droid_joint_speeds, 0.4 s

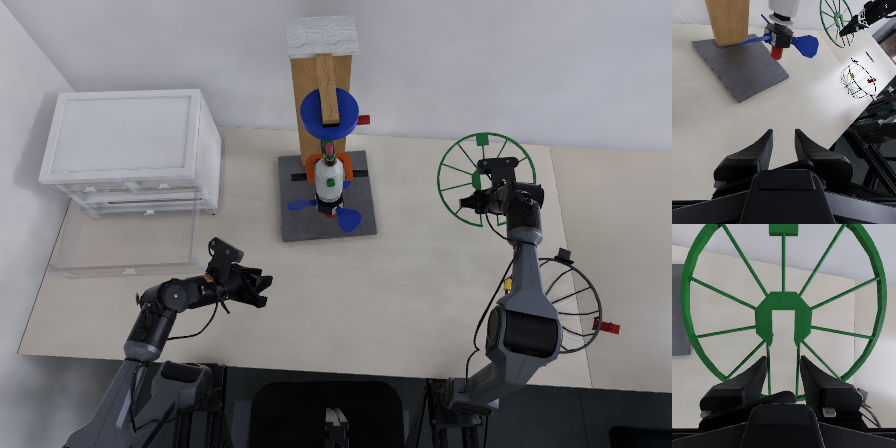R joints -15 103 -87 -1 55 -14, 435 -361 195, 40 -9 -91, 8 -99 13, 43. L joints -11 56 -38 -43 52 38, 211 151 220, 39 -59 -71, -51 -78 37, 27. Camera -6 -3 1088, 37 0 -93, 6 -100 2

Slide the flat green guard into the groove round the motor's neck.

[0.12, -0.35, 0.22, -0.02, -0.07, -0.34, 1.00, -0.11, 0.18, 0.06, -0.51, 0.12, 0.46, 0.74]
